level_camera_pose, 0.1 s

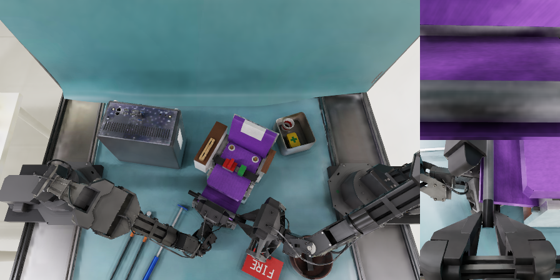R 90 748 92, -68 65 35, 46 1 89, 12. L 53 835 201, 46 25 85, 88 0 -48, 12. Camera 860, 0 91 42, 100 0 0
R523687273432565535546501589012 L513709300546525585588500452012

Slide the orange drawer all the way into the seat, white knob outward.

R523687273432565535546501589006 L512709298547525585588500452005
